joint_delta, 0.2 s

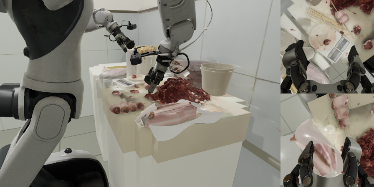R joints 41 -53 -68 -103 -98 -30 -43, 302 -211 133, -33 28 -90, 37 92 15, 67. L joints 95 -37 -101 -132 32 -15 -68, 378 266 234, 54 -34 -77, -65 -75 -12, 91. Camera 14 -831 355, 35 87 -34, 93 -37 0

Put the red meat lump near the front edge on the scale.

R544565470513475508455501 L488517552493508481493494
